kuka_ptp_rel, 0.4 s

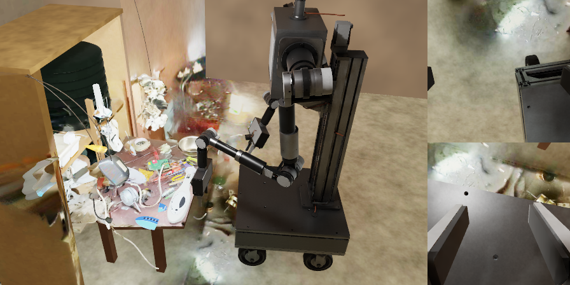R joints 63 -97 -119 -104 -25 60 16, 225 -82 169, 38 9 -92, 22 -97 0, 37. L joints -82 -96 118 -107 9 102 -16, 416 284 167, 0 0 -100, -17 -99 0, 82. Torso joints 492. Base. Camera 251 1531 1319, 8 -82 -56, -100 -9 0

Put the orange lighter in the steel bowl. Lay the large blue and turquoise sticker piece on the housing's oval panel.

R: GRIP(37.6)
SET_base({forward 19.9, left -0.8, turn_left 0.00})
